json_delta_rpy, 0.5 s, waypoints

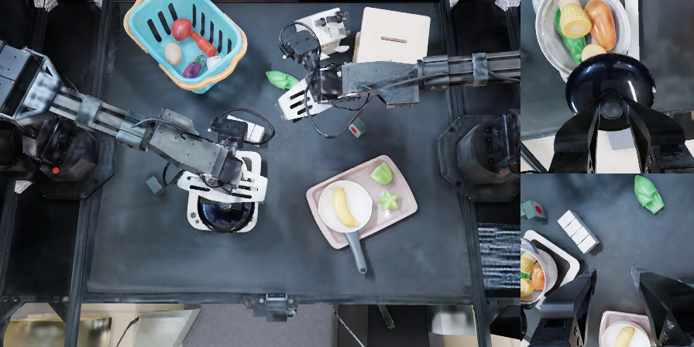R 63 -33 164, 24 34 -91, 51 -84 -18, 39. L -130 102 150, 0 1 -100, -16 -99 -1, 21. Camera -314 27 1000, 27 1 -96, 1 -100 -1

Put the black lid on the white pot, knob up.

{"right": {"grip": 0.61}, "left": {"position": {"x": 29.7, "y": 17.7, "z": 3.7}, "rotation": {"roll": 0.4, "pitch": -0.2, "yaw": -0.2}, "grip": 0.00}}
